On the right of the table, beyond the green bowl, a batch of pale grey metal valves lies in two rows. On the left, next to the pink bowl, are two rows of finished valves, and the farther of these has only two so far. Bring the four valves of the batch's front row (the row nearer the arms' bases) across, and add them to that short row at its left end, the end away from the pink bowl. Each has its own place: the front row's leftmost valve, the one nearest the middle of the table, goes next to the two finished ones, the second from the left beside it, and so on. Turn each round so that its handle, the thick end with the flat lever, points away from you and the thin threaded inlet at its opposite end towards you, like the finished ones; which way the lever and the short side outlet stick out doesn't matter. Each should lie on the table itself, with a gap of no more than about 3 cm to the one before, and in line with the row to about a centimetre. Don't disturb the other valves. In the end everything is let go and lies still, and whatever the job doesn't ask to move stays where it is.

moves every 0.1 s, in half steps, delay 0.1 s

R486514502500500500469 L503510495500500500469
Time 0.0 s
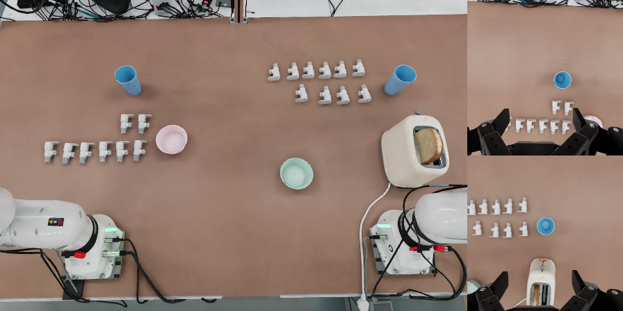C570 R663639404500600500600500503089e642590289 L368637413501599510600499508089e373591289

R470528502500500500469 L508518488500500500469
R449546505500500500470 L514532480500500500470
R434558507500500500486 L519538473500500500487
R425564505 L522542465
R425566502 L523540459501500502500
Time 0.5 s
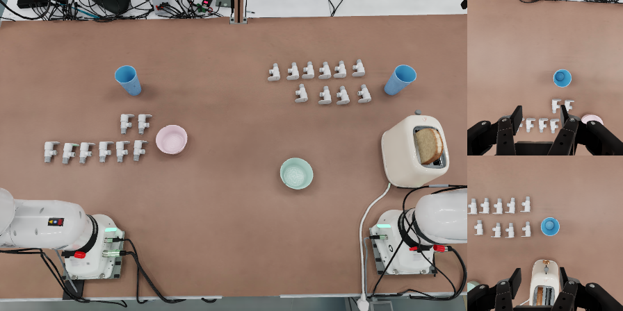C570 R657645406500600499600500504058e641590290 L369642412501600508600499508058e373590288

R425564499 L523538456
R428562496 L523538453
R427560495 L522540455501498502500
R428558494 L522540455
R428558494 L521540458
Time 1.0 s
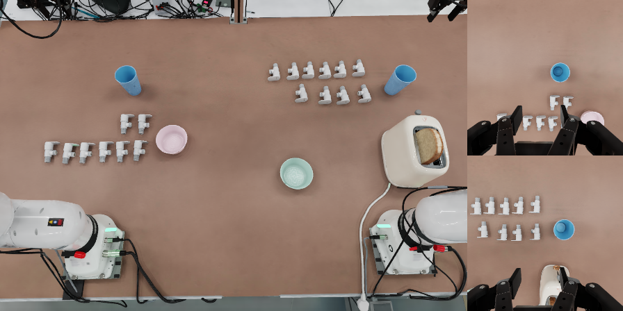C570 R644658408500600498600500504058e639590290 L373651407501600507600498506058e374589283

R428558494 L521540458504500502500
R427560495 L521540458
R428560496 L522538455503498503500
R428560499 L522538455
R428562502 L521538458501498502500
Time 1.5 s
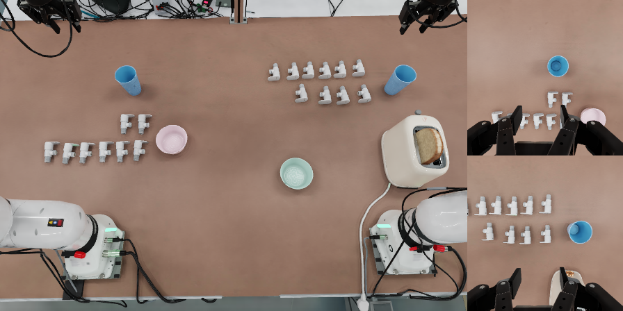C570 R630670408500600499600500505058e637590290 L377659401501600505600499506058e374588278

R427564505503502500500 L520538459
R429566506 L520538459
R429566506 L520538459
R429564506 L523538459504498502500
R429564506 L521536458
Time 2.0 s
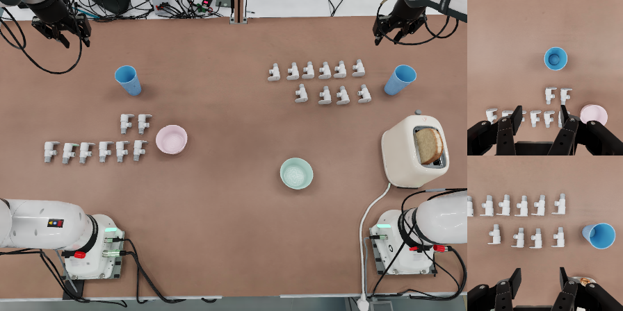C570 R615683409500600499600500505058e634591293 L380669395501600504600499505058e374588274

R429564506 L523536459504500502500
R430564508 L523536459
R430564508 L523536459
R431562509503500500500 L523536459503498500500
R431562509 L521536458
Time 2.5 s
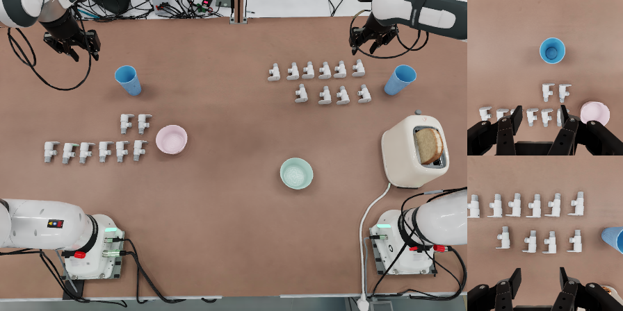C570 R603694410500600499600500505058e631593299 L384677390501600503600499504058e374587271

R431564509 L523536459
R431564509 L524536461503498500500
R431564509 L524536461
R433564511 L524534461
R432564514 L524534461
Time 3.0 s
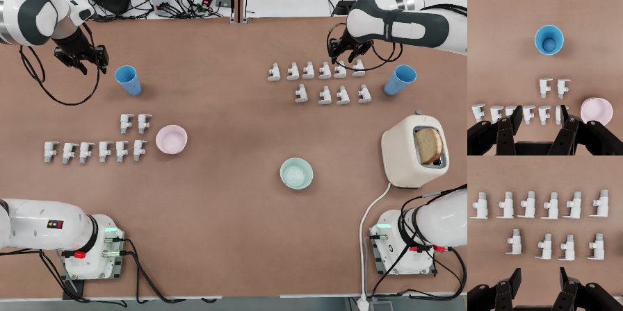C570 R590707411499600499600501506058e627597305 L387685385500600501600500504058e375587268

R434564515 L525534459504498499500
R435566520 L525534459
R436568521 L525534459503498500500
R437570523 L525534459
R440574523 L527534461
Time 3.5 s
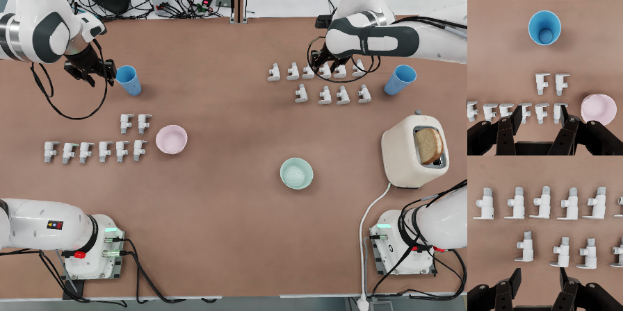C570 R577721411499600499600501506058e622602313 L390695378499600500600501503058e375587267

R445576522 L527534461503498497500
R450576522 L525532462
R463554522 L521520469
R472548519 L520514472505498496500
R479540518 L520510474505498496500
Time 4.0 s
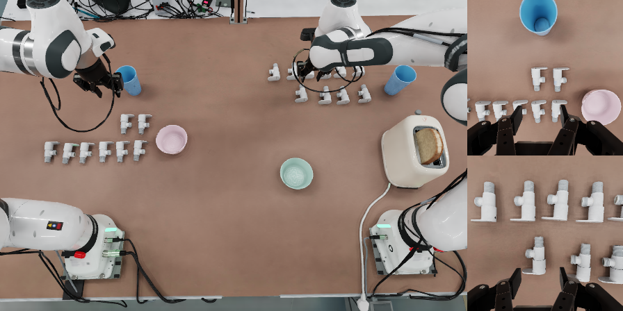C570 R570734412500600499600501506058e618608320 L393702374499600499600501502058e375587266

R480536517 L521510476505498496500
R482534516 L521508479505496496500
R485524513 L520504480505496496500
R488520513 L518502481505496496500
R491516514502500499500 L518504481505496496500
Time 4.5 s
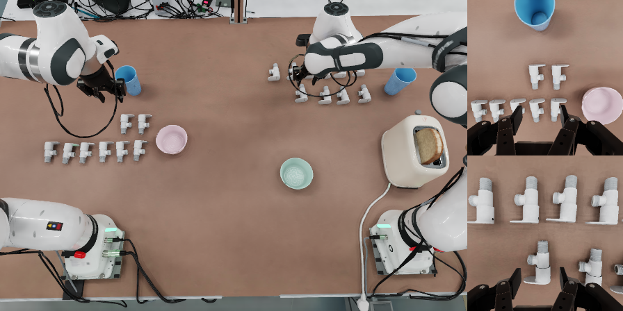C570 R568742412499600499600501506058e616612323 L394705371498600498600502501058e376587266

R492516515 L520504480505496496500
R492516515 L520506480505496496500
R491512514 L520502483505496496500
R491512514 L520502483505496496500
R492512512 L520502483505496496500
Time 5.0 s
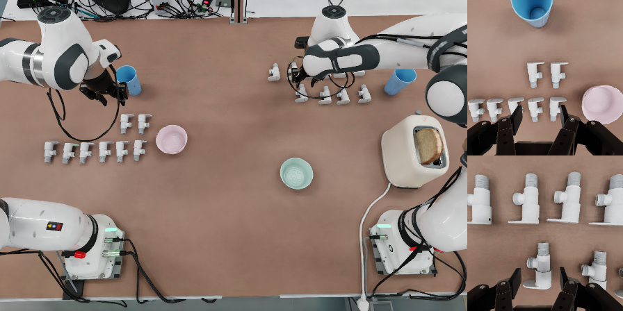C570 R568744413499600498600501506058e616614325 L395707370498600498600502501058e376587266

R492510512 L518498487505496496500
R493506514 L516496488505496496500
R495502512 L515492490506496495500
R495500512 L513492491506496495500
R495498512 L513492491505496496500
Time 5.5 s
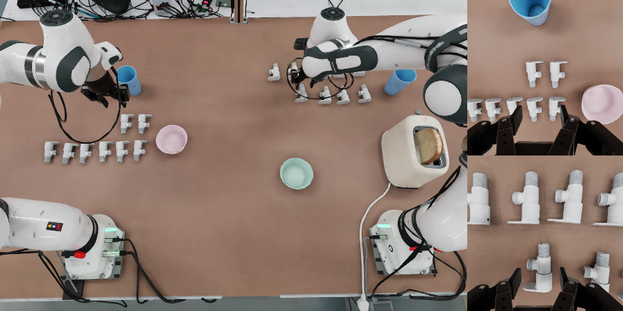C570 R567746413499600498600501506058e615615326 L395709369498600498600502501058e376587266

R495498512 L513490491505496496500
R495498510 L511490491505496496500
R495500507 L506492492
R497502503 L503496495
hold
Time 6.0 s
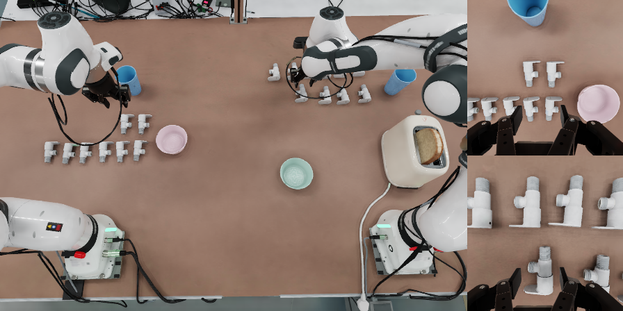C570 R567746414500600499600500506058e615615326 L397707368500600500600500503058e375587263

hold
L500502503
L500502503
L500502503
L500502503
L500502503
L500502503
L500502503
L500502503
R500514497 L500502503
R498526494 L501502504
R496532493500502500500 L501502504
R498536494 L501502504
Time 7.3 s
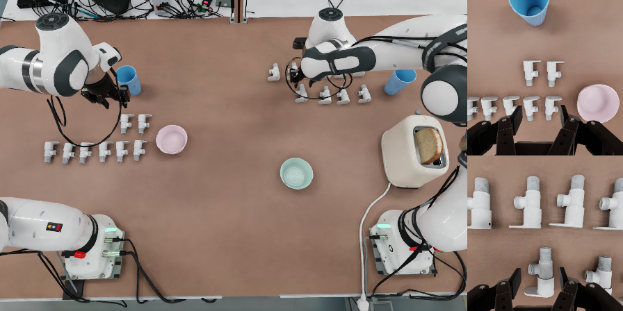C570 R566747414500600500600500506058e615616326 L397707367500600501600500503058e375587262

R499534493 L501502504
R502528496 L501502504
R503518497 L501500504
R502516499 L501498504
R502516499 L501498504
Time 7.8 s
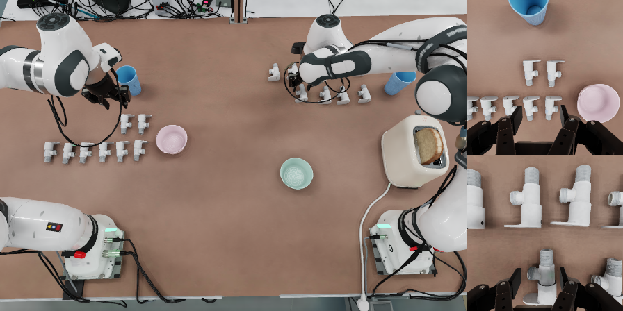C570 R566752413500600499600500505058e614618328 L397708368500600500600500503058e375587263

R502516499
R502516499
R502516499
R502512499
R500508500
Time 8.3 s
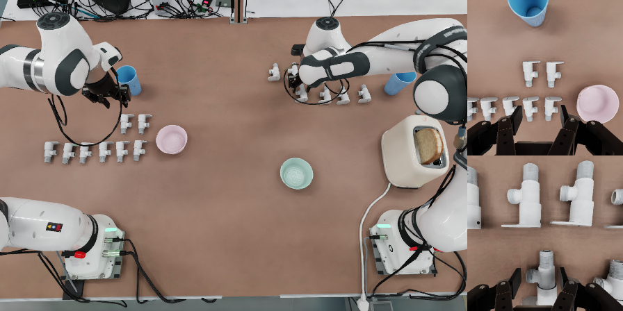C570 R566755413500600499600501505058e614619329 L397707368500600500600500503058e375587263

R501504502
hold
hold
hold
hold
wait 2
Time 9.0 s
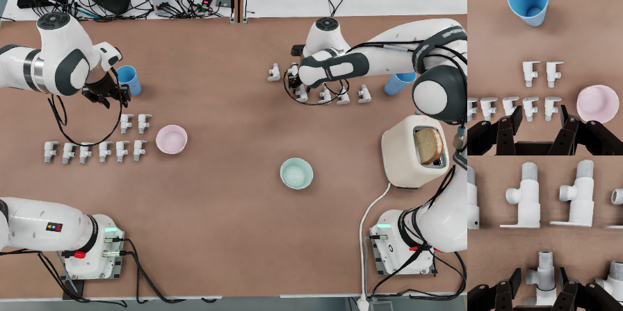C570 R566755413500600499600500505058e613620329 L397707368500600500600500503058e375587263

hold
hold
R500502500500500500460
R500502500500500500460
R500500500500500500460
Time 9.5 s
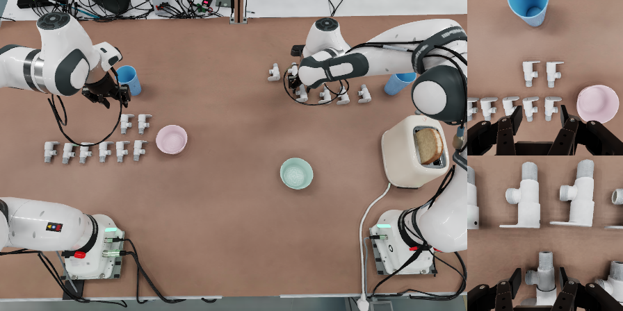C570 R566755413500600500600500505041e613620329 L397707368500600500600500503058e375587263

R500500500500500500460
R500500500500500500460
R500500500500500500460
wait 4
R500480500
R500460500
R493434495
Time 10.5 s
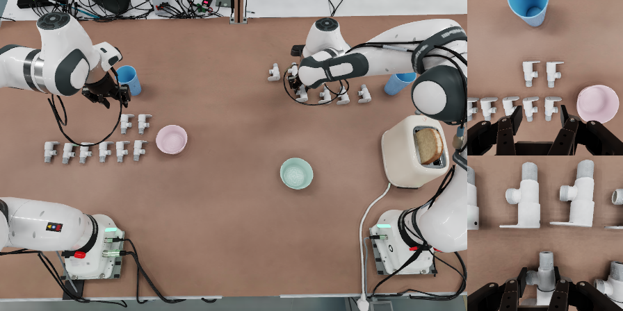C570 R566755414500600500600500505041e613619328 L397707368500600500600500503058e375587263

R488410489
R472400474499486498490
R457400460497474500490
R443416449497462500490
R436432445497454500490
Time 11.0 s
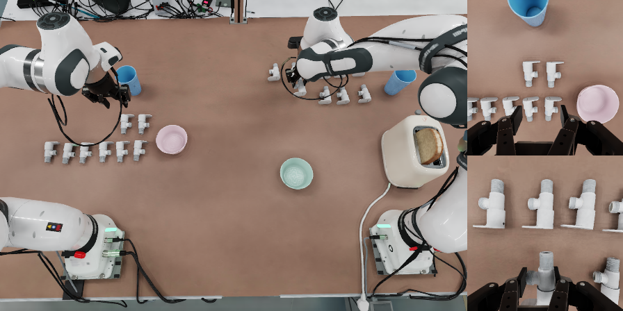C570 R561744414500600501599500511041e613616325 L397707368500600500600500503058e375587263

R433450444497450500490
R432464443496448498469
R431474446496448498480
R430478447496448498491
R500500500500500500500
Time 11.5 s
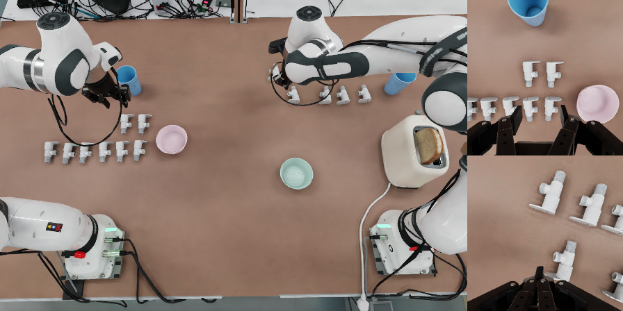C570 R546737405499600501592500539000e611613321 L397707368500600500600500503058e375587263

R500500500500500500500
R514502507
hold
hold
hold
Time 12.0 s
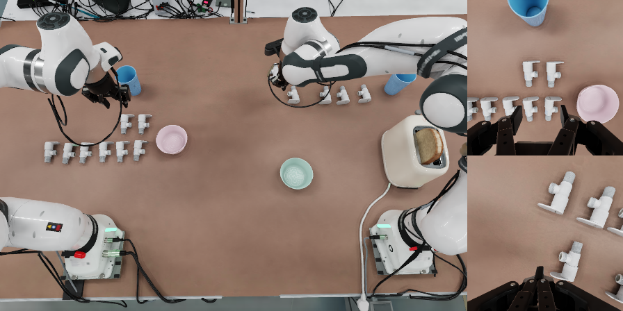C570 R544737405500600502592499540000e610613321 L397707368500600500600500503058e375587263

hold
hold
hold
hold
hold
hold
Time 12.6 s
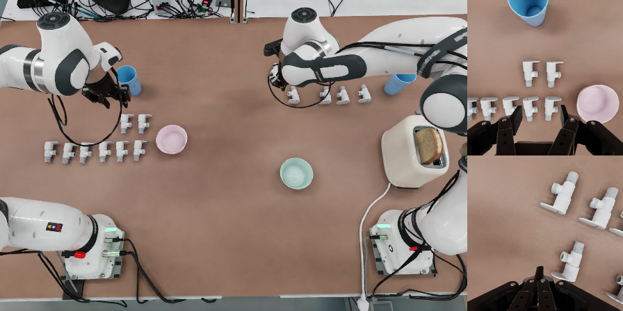C570 R544737404500600502591499542000e610613321 L397707368500600500600500503058e375587263

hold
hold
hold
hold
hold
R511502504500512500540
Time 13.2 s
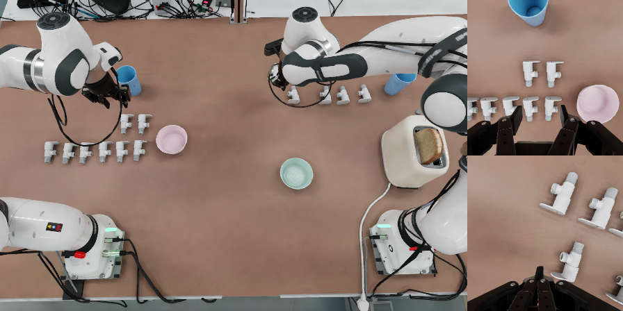C570 R544736404499600502591500542000e610613321 L397707368500600500600500503058e375587263

R524502509499522498540
R537504515497538500540
R545506519497550500540
R548512519496552501532
R547516515496550501519
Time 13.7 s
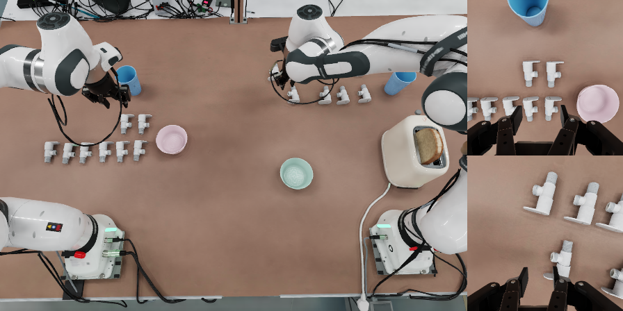C570 R549737408500600502596499527045e611613322 L397707368500600500600500503058e375587263

R539526511496536501506
R533534508497524503500
R520546504497516503500
R511554501498512501500
R503556497498510501500
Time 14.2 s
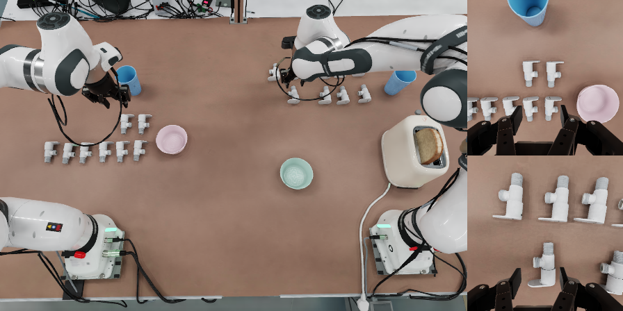C570 R557743411501600500599499512058e612615324 L397707368500600500600500503058e375587263

R497554497500508503500
R497542497500508503500
R499534498500508500500
R500526500500508500500
R500522500500508500500
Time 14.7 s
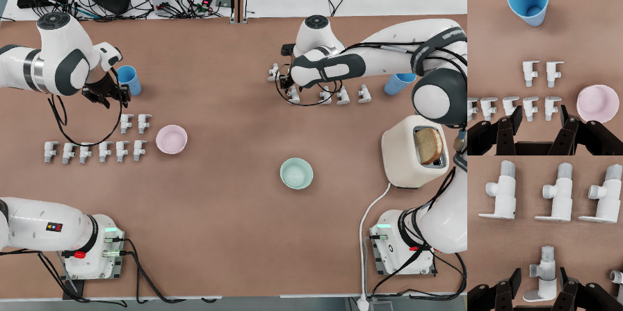C570 R557750410500600499599500512058e611618327 L397707368500600500600500503058e375587263

R498516501500508500500
R498516501500508500500
R497518503500506500500
R497516503500506500500
R498516504502506499500
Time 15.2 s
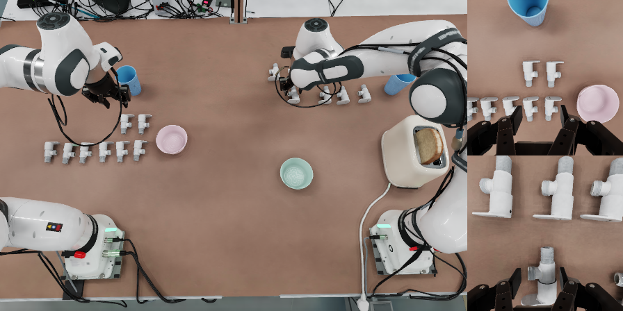C570 R557753410500600499599500511058e611620328 L397707368500600500600500503058e375587263

R498516504502506499500
R497512505502506499500
R497508505502506499500
R497504505502506499500
R497504505502506499500
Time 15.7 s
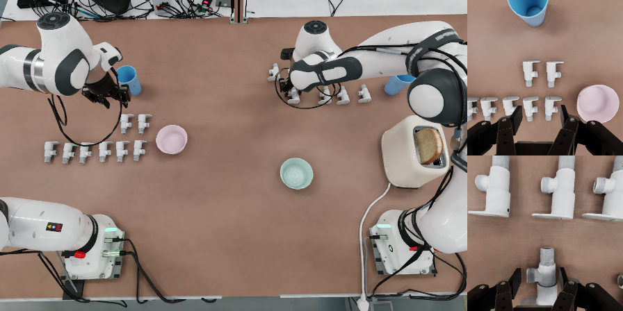C570 R557755410500600499599500511058e611620328 L397707368500600500600500503058e375587263

R497502505502506499500
R497502505502506499500
R495502504
R494502502
R496502501
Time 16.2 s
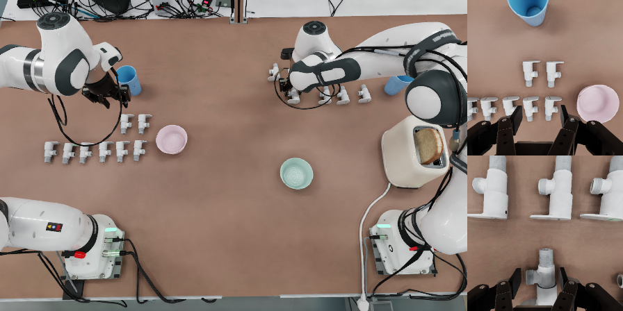C570 R557755410501600500600499509058e610621328 L397707368500600500600500503058e375587263

hold
hold
hold
hold
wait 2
R500498500498500501460
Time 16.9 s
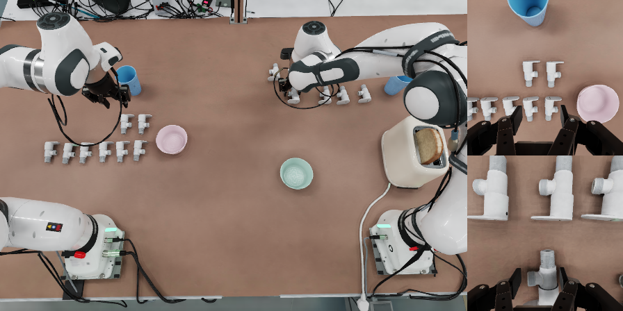C570 R557755410501600500600499508058e609621328 L397707368500600500600500503058e375587263

R500498500498500501460
R500500500500498500460
R502500499500498500460
R502500499500498500460
R502500499500498500460
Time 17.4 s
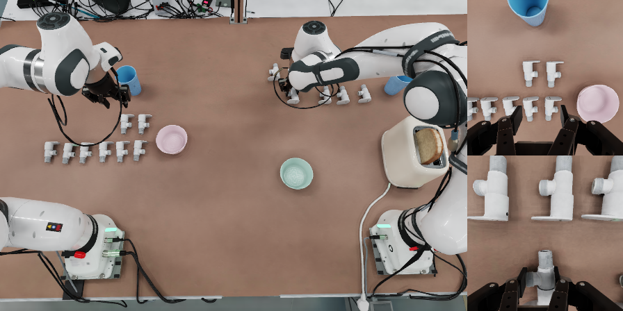C570 R557755410500600500600500508041e609621328 L397707368500600500600500503058e375587263

hold
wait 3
R502480499
R502462499
R496436495
R491410492
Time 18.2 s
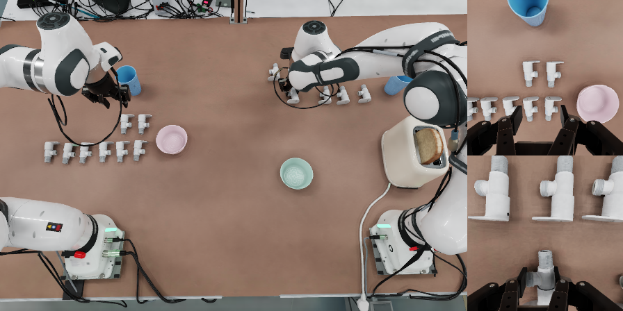C570 R556755411500600500600500509041e609620328 L397707368500600500600500503058e375587263

R474400480500488500490
R461400470497474500490
R446416459497462500490
R439434455499456498490
R435452456500452497490
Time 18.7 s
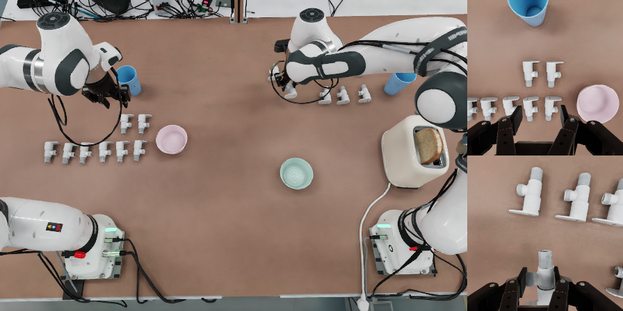C570 R549741408499600500598501522041e610615324 L397707368500600500600500503058e375587263

R433462457502450496490
R433470460502450496490
R432472461503450495490
R432478464503450495490
R430484465503450495490
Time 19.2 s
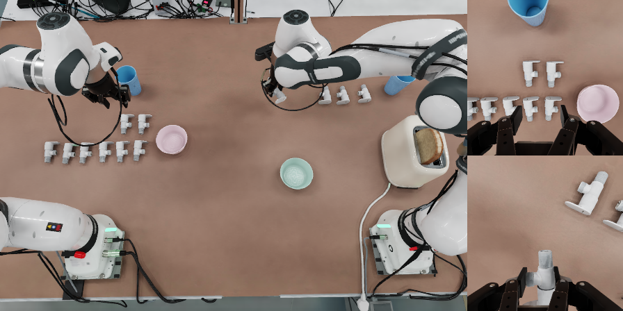C570 R534736399497600498586503552041e607614321 L397707368500600500600500503058e375587263

R429490467503450495490
R426494469503450495490
R424498471503450495490
R421498471503450495490
R420500472503448495490
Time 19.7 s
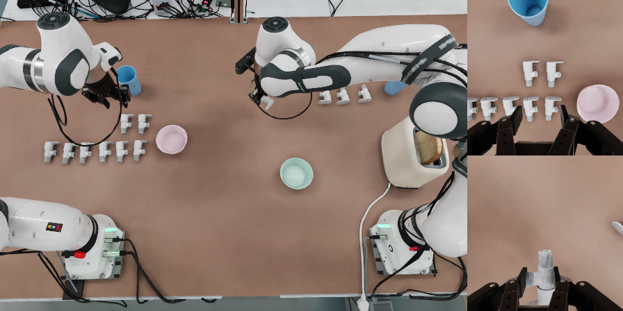C570 R519735389498600498562503579041e602617320 L397707368500600500600500503058e375587263

R420500472505448496490
R421502473505450496490
R421504473505450496490
R421510473503450495490
R421514473503450495490
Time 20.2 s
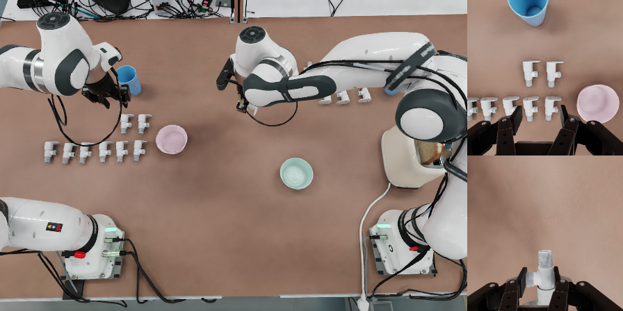C570 R505736382498600498536502593041e597622321 L397707368500600500600500503058e375587263

R420522475505450496490
R421530476505450496490
R433544481505458496490
R447552488505466496490
R462546496505476496490
